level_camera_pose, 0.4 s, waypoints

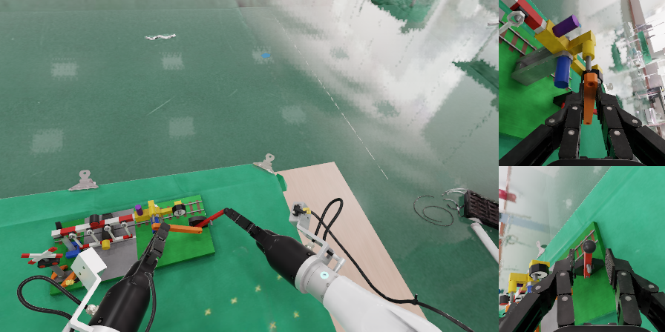R 27 636 356, -57 43 70, 58 81 -2, 34. L -132 608 299, 15 31 94, 51 -84 19, 13. Camera 742, 7 77 63, 100 -9 0
R507659339443543570558581498034 L467652325515531594551416519013

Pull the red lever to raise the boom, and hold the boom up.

R507659339443543570558581498035 L467652325514531594551416520000
